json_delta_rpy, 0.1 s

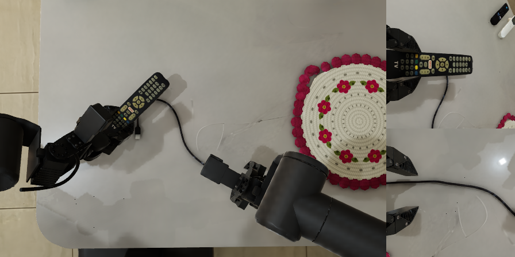R 210 -318 49, 0 0 -100, 87 -49 0, 62. L 368 -13 68, 41 -42 -81, -72 -70 0, 48. Camera 305 -158 902, 4 -4 -100, -1 -100 4

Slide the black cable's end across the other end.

{"right": {"position": {"x": -5.7, "y": -13.8, "z": 0.5}, "rotation": {"roll": -0.2, "pitch": -0.4, "yaw": 0.7}, "grip": 0.65}, "left": {"position": {"x": -1.2, "y": -14.4, "z": -6.2}, "rotation": {"roll": -0.2, "pitch": -0.1, "yaw": -0.5}, "grip": 0.04}}
